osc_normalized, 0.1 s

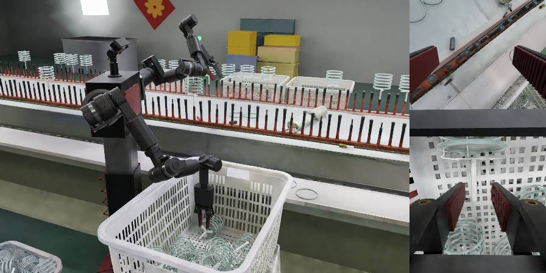R 389 -144 -141, 0 0 -100, 91 -40 0, 34. L 413 438 500, 58 0 -82, 50 -78 36, 86. Camera 551 -1715 915, -9 93 -34, 99 10 0

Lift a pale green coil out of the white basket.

[-0.004, 0.016, -0.032, 0.000, 0.000, 0.000, 0.16, 0.000, 0.000, 0.000, 0.000, 0.000, 0.000, -1.00]
